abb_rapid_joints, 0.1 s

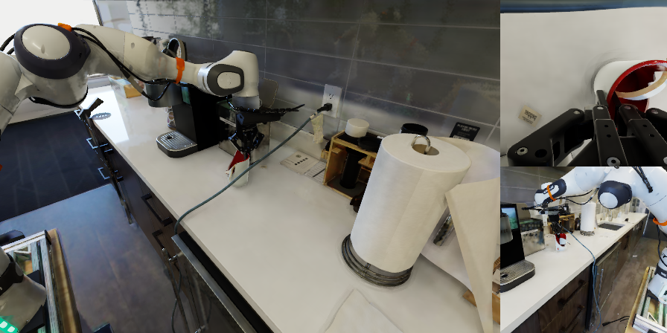R joints -142 -53 127 -74 33 105 -90, 711 13 294, -10 -15 -98, -97 25 6, 9. Camera 244 -578 749, 53 65 -55, 77 -63 0
MoveAbsJ [-142.1,-53.3,126.8,-73.6,32.7,105.4,-90.1], vmax, fine, tool0;
g_MoveTo 8.6;

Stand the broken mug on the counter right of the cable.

MoveAbsJ [-142.0,-51.8,125.9,-72.8,32.1,102.8,-89.8], vmax, fine, tool0;
g_MoveTo 0.0;
